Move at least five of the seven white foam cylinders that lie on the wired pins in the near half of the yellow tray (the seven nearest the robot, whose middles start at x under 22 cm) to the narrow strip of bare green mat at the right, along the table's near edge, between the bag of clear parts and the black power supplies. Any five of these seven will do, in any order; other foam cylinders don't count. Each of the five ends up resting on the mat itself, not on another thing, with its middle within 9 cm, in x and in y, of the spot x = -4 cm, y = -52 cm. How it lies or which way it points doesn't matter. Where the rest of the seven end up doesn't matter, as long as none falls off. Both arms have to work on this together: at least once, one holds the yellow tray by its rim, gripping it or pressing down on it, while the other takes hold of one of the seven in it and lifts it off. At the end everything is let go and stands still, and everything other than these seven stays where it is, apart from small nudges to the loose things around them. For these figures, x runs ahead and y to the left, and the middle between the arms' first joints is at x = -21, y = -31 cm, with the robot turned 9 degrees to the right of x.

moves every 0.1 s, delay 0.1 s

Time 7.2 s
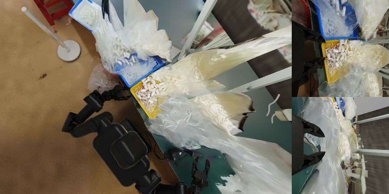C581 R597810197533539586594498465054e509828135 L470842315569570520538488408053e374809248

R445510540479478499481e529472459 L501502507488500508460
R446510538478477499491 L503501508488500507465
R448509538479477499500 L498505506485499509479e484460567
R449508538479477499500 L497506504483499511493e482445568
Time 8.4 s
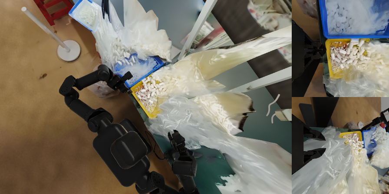C581 R546822239478584550591499542030e566789142 L471850317544587479547458422000e376781304

R425509559492470492500e529451615 L500512501
R435515559496468492500e512462598 L500503500
R448519555500469495500e500472570
R460520549502473497500
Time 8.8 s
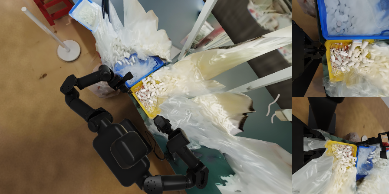C581 R517825267465587534564496576030e576775179 L471854317543588478548458423000e377781305

R468522550503474498500
R470523553503474499500
R475527554502477498500
R476530555502478498500 Le500494502
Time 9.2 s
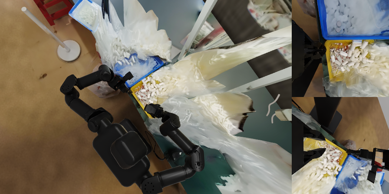C581 R504833289455586524531490594030e570772200 L471854317543588478548458423000e377780306

R481535546502483499500e469521542 Le500494502
R487539537501487499500e469528533
R492536519499494501500
R498530507
